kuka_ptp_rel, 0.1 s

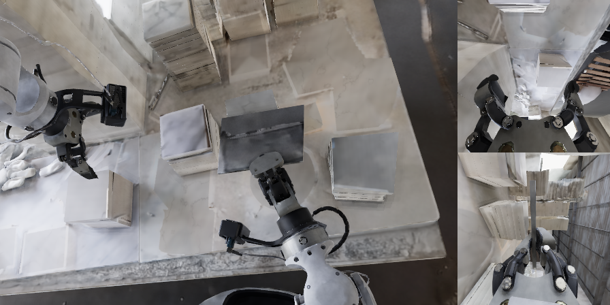R joints -106 -67 73 -120 -168 0 -2, 404 -94 140, 87 48 0, 0 0 100, 3. L joints 136 51 -133 -99 -9 -31 -60, 418 231 180, 0 0 -100, -97 -23 0, 119. Camera 193 -213 732, 34 28 -90, 9 -96 -26

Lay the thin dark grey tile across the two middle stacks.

R: PTP_REL {A1 2.89, A2 0.38, A3 -3.71, A4 1.21, A5 0.36, A6 -0.46, A7 3.28}
R: GRIP(0.0)
L: GRIP(120.2)
